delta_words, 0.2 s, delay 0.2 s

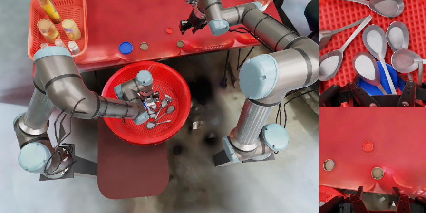R 145 959 770, -22 97 14, 96 18 22, 58. L -80 1240 475, -1 100 -4, -96 -2 -27, 74. Camera 1116, -1 94 34, 100 1 0

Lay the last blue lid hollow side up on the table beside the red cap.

R left 65 up 54 near 2 tipaway 2 cw 30 tipleft 39 open 1 L left 3 up 17 away 10 tipaway 20 tipleft 6 close 41
